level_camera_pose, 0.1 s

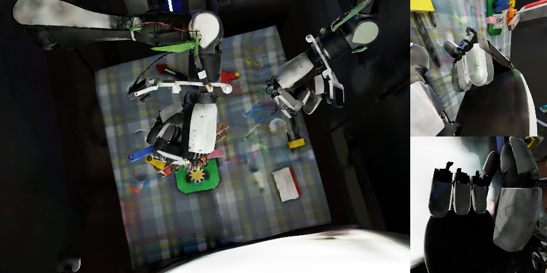R -95 831 148, -46 87 -16, -31 1 95, 10, tips 40 91 69, 40 55 75, 22 77 8, 37 76 -6, 51 75 -20. L 224 1046 274, 7 96 -25, -97 0 -25, 25, tips 45 -95 68, 42 -42 69, 27 -70 9, 41 -69 -5, 55 -66 -17. Camera 1104, 0 98 20, 100 0 0
R476708287454587484469501595010t500500500i500500500m500500500r500500500l500500500 L556761319507596475403500475025t500500500i500500500m500500500r500500500l500500500

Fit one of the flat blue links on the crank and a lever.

R478709287454587483469502595000 L556761319507596474403500475031t500501500i500499500
